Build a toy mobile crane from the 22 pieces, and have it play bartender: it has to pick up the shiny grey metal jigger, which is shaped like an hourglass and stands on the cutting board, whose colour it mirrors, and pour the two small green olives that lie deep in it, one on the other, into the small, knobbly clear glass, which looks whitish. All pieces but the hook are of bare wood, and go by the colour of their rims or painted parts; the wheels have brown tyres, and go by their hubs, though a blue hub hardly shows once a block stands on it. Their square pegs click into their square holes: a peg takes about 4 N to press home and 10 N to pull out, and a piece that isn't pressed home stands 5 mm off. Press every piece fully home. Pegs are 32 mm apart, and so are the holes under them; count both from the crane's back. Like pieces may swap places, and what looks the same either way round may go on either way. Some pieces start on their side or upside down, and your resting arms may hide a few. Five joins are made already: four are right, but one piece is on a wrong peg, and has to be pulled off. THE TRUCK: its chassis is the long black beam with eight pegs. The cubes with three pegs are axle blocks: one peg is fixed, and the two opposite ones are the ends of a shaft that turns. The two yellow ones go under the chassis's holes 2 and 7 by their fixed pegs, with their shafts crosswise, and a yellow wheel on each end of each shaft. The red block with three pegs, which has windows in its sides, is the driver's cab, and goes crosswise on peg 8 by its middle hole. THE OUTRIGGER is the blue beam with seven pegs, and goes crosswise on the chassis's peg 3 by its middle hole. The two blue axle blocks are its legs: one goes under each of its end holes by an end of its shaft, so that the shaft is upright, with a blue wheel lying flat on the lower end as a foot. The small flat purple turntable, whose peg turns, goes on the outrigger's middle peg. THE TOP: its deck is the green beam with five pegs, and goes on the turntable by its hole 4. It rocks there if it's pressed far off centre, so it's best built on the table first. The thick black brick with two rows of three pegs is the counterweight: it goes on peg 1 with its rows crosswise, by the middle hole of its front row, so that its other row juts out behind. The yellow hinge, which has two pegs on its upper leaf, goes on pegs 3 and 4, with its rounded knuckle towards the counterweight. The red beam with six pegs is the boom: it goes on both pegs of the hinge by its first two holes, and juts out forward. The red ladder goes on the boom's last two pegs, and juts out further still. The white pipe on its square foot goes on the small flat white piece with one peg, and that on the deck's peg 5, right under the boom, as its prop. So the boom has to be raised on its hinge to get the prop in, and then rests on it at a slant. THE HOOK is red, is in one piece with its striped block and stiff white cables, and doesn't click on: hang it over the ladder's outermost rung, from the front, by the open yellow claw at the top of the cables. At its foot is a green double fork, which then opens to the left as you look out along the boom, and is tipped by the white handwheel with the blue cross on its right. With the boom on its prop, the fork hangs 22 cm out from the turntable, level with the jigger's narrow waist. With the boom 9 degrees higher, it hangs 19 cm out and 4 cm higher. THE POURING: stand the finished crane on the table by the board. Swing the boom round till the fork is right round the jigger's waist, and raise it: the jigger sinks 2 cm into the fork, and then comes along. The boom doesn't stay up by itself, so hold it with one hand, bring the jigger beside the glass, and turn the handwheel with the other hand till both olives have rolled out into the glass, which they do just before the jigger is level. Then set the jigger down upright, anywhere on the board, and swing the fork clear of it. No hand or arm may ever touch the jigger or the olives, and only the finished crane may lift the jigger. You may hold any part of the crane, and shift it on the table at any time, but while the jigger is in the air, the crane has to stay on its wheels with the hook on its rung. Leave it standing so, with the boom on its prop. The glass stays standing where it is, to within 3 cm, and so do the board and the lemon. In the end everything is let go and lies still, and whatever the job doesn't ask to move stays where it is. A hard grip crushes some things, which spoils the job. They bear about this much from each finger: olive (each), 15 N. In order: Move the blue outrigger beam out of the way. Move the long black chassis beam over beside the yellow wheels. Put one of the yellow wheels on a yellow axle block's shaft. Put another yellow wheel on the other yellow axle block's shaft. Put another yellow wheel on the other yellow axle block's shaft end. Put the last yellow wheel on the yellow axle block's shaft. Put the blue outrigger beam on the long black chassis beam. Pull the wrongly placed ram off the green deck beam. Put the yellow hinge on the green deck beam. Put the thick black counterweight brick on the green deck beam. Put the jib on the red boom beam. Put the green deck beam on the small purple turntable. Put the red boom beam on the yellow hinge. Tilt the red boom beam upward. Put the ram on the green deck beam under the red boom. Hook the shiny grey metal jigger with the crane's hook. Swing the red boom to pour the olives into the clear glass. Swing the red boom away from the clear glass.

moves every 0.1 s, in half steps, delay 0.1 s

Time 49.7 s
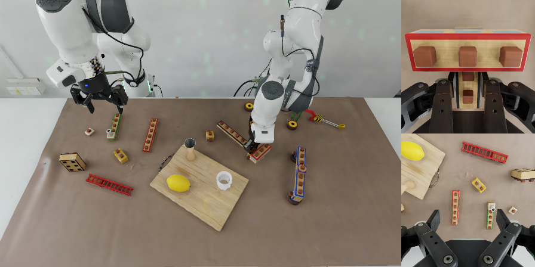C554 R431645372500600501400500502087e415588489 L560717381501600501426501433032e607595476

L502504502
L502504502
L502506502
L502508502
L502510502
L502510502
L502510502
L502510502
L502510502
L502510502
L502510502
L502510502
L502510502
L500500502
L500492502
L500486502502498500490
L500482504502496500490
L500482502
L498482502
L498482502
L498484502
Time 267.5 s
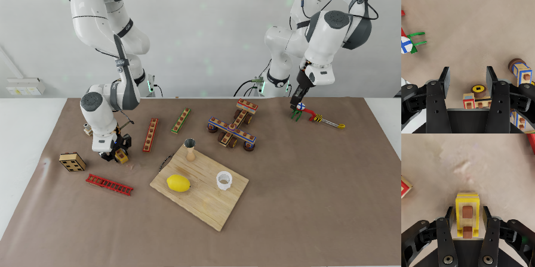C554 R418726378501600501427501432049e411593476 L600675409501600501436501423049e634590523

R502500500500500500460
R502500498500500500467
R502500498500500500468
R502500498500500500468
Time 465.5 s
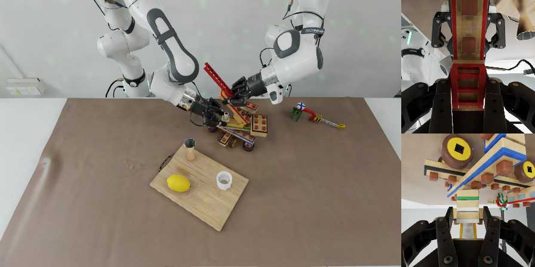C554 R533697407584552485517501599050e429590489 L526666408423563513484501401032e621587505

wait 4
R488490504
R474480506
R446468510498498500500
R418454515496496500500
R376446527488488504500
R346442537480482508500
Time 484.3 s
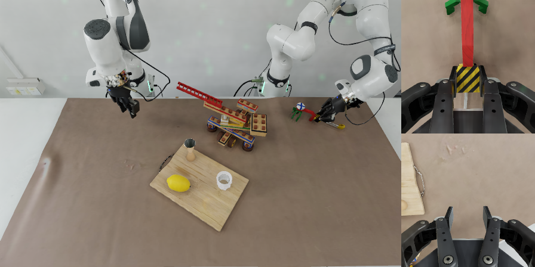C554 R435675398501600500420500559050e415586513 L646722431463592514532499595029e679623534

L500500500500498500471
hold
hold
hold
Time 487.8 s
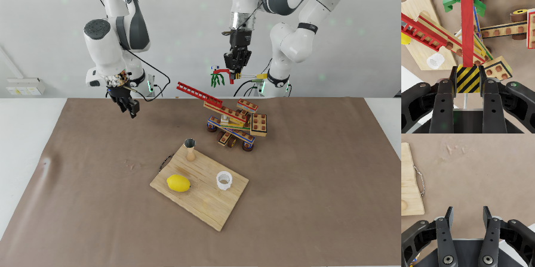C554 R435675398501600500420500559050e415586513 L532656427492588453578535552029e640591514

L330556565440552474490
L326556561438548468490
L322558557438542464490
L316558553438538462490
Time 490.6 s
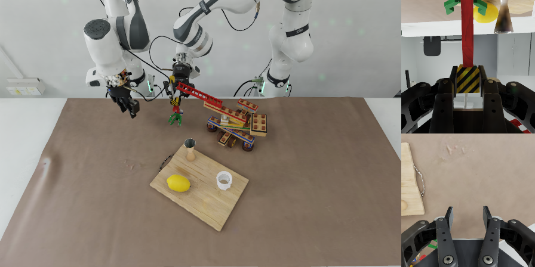C554 R435675398501600500420500559050e415586513 L479678413485526405599498484029e585594496

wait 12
L496502500
L506502498
L514502494
L514502496
L520502496
L522502498
L526502498
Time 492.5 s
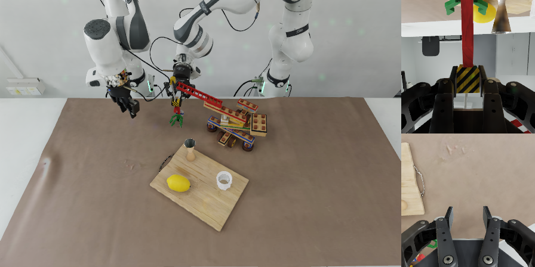C554 R435675398501600500420500559050e415586513 L480679412486526405599498485029e585594496

L524498500
L524496500498502500490
L526492502
L526490502
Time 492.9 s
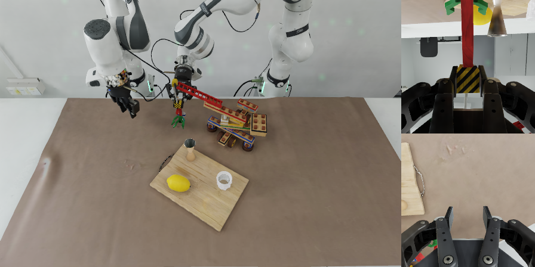C554 R435675398501600500420500559050e415586513 L482680411487527404599498486029e585594496

L524488504
L520484504
L518484506
L518484506
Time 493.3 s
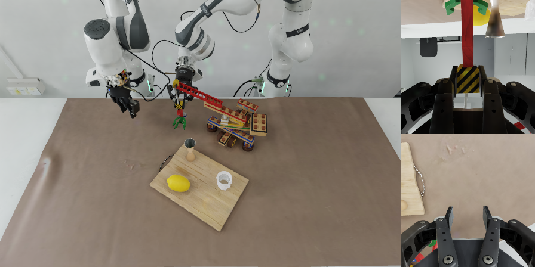C554 R435675398501600500420500559050e415586513 L483681411487526404599497486029e585594496

L518484506
L518484506
L516486506
L512490506
L506498504
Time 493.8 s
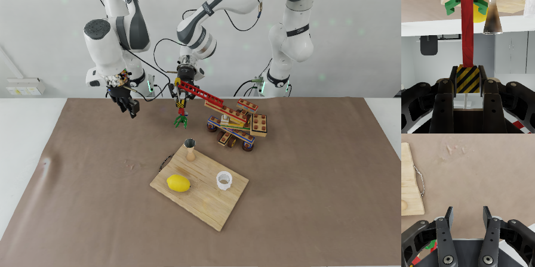C554 R435675398501600500420500559050e415586513 L485679411486525404599497485029e587593497

hold
L496504498
L496506496
L496506496
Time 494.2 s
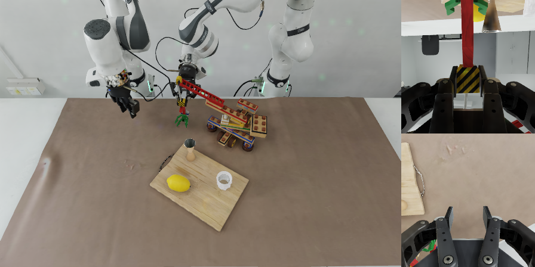C554 R435675398501600500420500559050e415586513 L486678412485525404599498484029e589593498

L496506496
L496506498
L496506498
L496506498
L496506498
L496506498
L496506498
L496504498
L496504498
L496504498
L496504498
L496500498
L496496498
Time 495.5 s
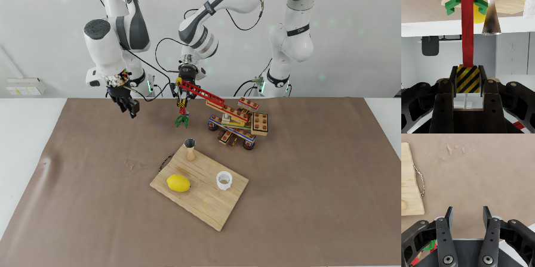C554 R435675398501600500420500559050e415586513 L485680412485526405599498484029e588593497

L496494500
L496492502
L498494502
L498494504
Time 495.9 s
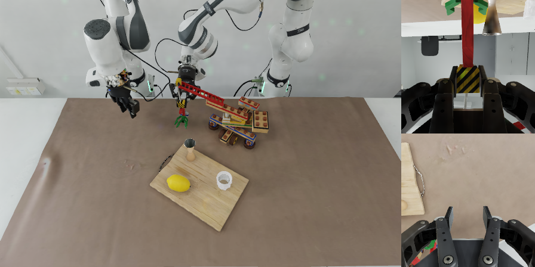C554 R435675398501600500420500559050e415586513 L485679411486526404599498485029e588593497

L500496504
L500498504
L500498504
L506500506
L510500510
L516502512
L518504514498500500490
L518504514
L518500512
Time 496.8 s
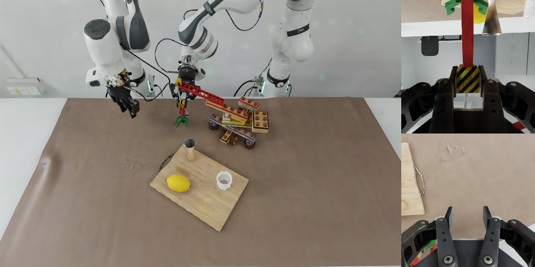C554 R435675398501600500420500559050e415586513 L485680411486526404599498484029e588593497

L516498512
L514496510
L514496510
L514496510
L514494510
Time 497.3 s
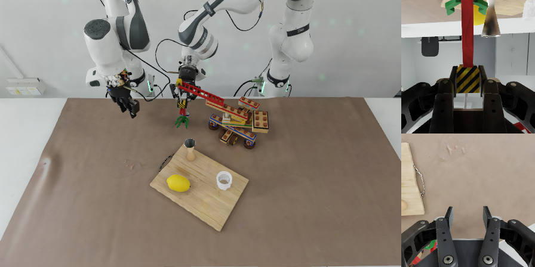C554 R435675398501600500420500559050e415586513 L486681412486526405599498485029e588593497

L512492508
L508490506
L506490502
L502492500
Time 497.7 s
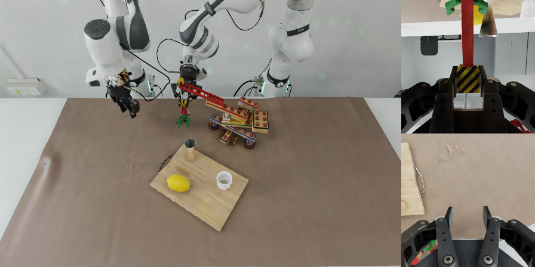C554 R435675398501600500420500559050e415586513 L487680413486525404599498485029e589593498

hold
hold
L498504498
L498504498
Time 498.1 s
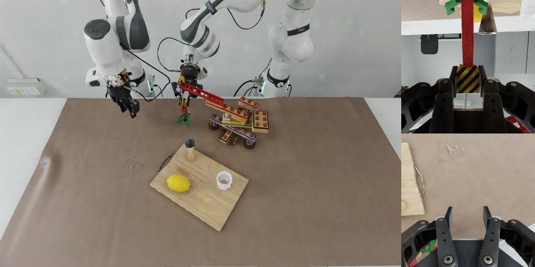C554 R435675398501600500420500559050e415586513 L488679413486525404599498485029e589592498

L498504498
L498504498
L498504498
L498504498
L498504498
L498504498
L498504498
L498504498
L498504498
L498504498
L496512496500496498490
L496518496500494498490
L496518496500494498490
L494520496500494500490
L492518498500494500490
L490518498500494502490
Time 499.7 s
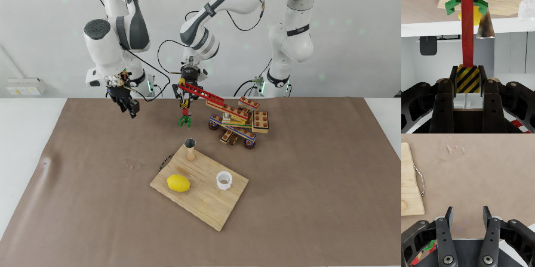C554 R435675398501600500420500559050e415586513 L488682413487525404599497486029e588593497

L490518498
L488518500
L490516500
L492514500
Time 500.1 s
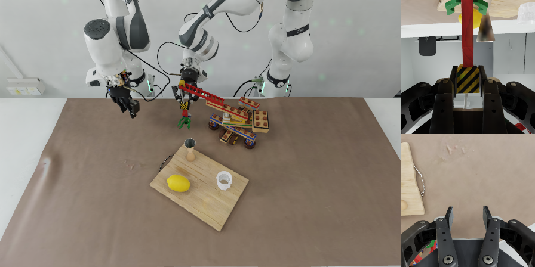C554 R435675398501600500420500559050e415586513 L488684413487525404599498486029e587594497

L494510498
L494508498
L494504498
L492504500
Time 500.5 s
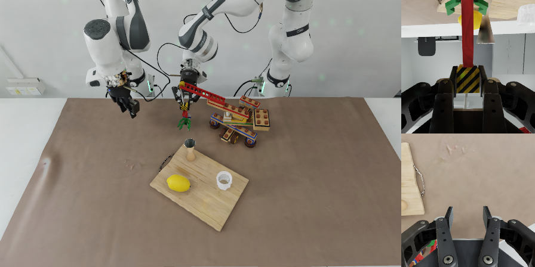C554 R435675398501600500420500559050e415586513 L488685412488525404599498487029e586594496

L494502502
L494500502
L496500502
hold
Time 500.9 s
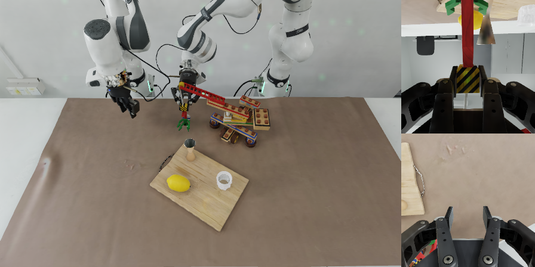C554 R435675398501600500420500559050e415586513 L487686412489524404599498488029e584595496

hold
hold
hold
hold
hold
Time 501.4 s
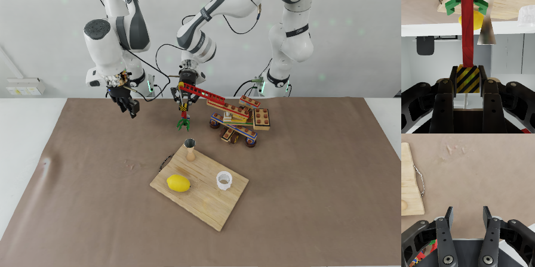C554 R435675398501600500420500559050e415586513 L487686412489525404599499488029e584595496

hold
hold
hold
hold
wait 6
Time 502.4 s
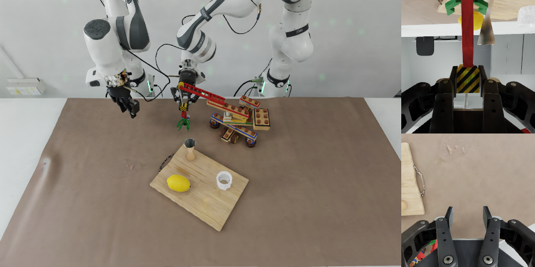C554 R435675398501600500420500559050e415586513 L487686412489525404599498488029e584595496

hold
L502498500500500498530
L502496500500500500530
L500496500500500500530
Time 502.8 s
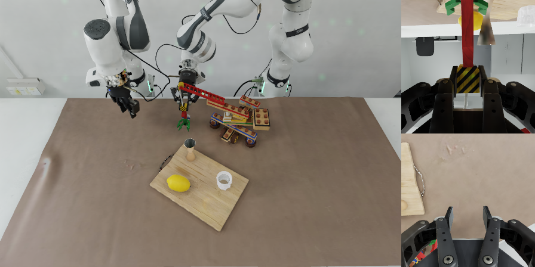C554 R435675398501600500420500559050e415586513 L487686412489525404599497488037e584595496

L502498500500500500522
L504500500500500500510
L504500500
L504500500
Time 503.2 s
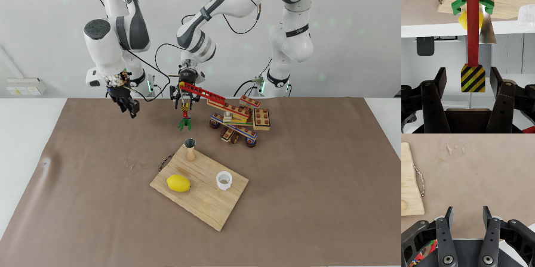C554 R435675398501600500420500559050e415586513 L487685412489525404599497488058e584595496

L504500500
L504500500
L504500500
L504500502
L504500500
L506498516
L506494530
L510486560
L511478586
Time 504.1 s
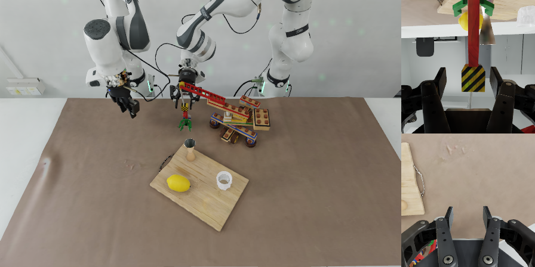C554 R435675398501600500420500559050e415586513 L487685415490526404599498489058e585594497

L519458612502500504495
L527438626506500510495
L539396586524494526495
L552360540540490542500
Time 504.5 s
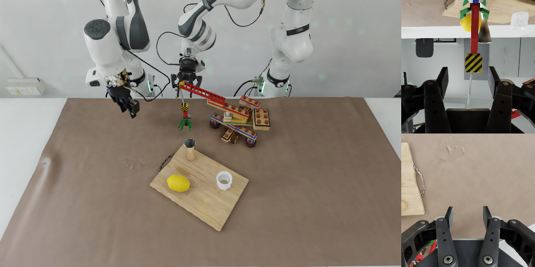C554 R435675398501600500420500559050e415586513 L488680433490530405600503491054e593591504

L560354494552484554500
L564362466558480560500
L564400456558474558500
L558438456560470556500
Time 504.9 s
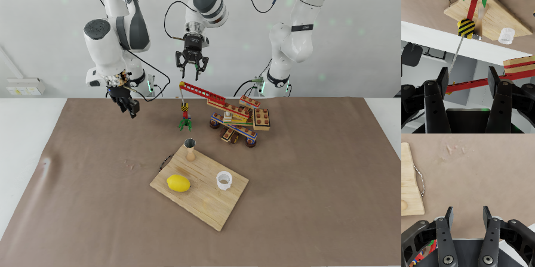C554 R435675398501600500420500559050e415586513 L497658431490554416594532509054e612587511

L550476460560466552500
L542498462560462550500
L538504460560458546500
L536500456558456542500
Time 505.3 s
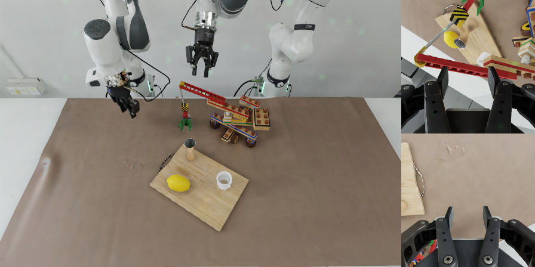C554 R435675398501600500420500559050e415586513 L507656427488576437578547541054e623587512

L534496454558452538500
L534494454558448534500
L538498454558444528500
L538502454560444524500
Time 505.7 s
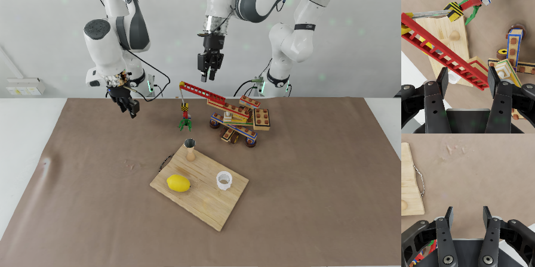C554 R435675398501600500420500559050e415586513 L515657422485592465549538578054e624588509

L532510454558444516500
L526516450554444512500
L518524448548448504500
L512528448542450500500
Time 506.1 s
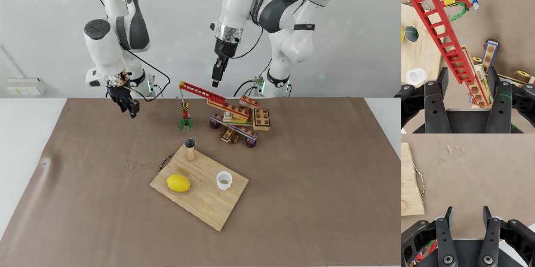C554 R435675398501600500420500559050e415586513 L522658419482598487527517595054e623588506

L502538454532460498500
L496546458524466496500
L492546466514476496500
L490542472508484494500
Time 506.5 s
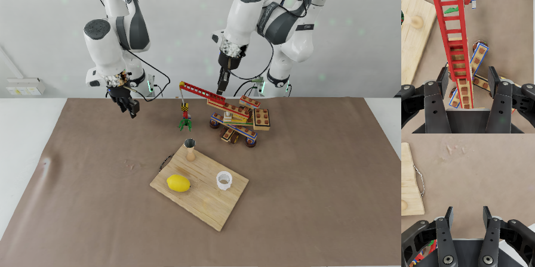C554 R435675398501600500420500559050e415586513 L523664416483598500513502599054e618587502

L490526474502488496500
L490514474500490496500
L492506474498490498500
L492504474498492498500
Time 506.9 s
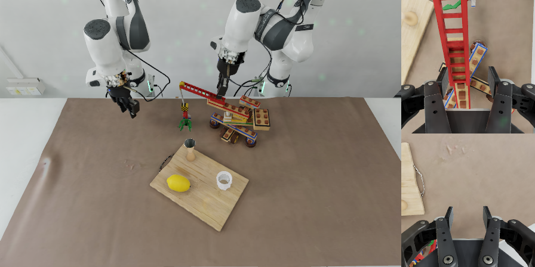C554 R435675398501600500420500559050e415586513 L523666416484599502512500599054e616588501

L492504474498492498500
L492504474498492498500
L492506476498492498500
L494506480
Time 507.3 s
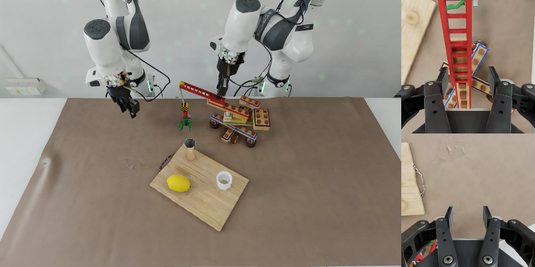C554 R435675398501600500420500559050e415586513 L523666415484599501509500600054e615588500

L496506486
L498502494
hold
L502496502
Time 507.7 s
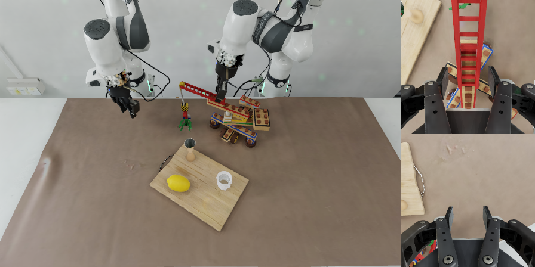C554 R435675398501600500420500559050e415586513 L522667413485599500508501600054e613588499

L504496502
L504498504
L504498504
L504498504
L504498504
L504498504
L504498504
L504498504
L504498504
L504498504
L504500504
L504500504
L504502504
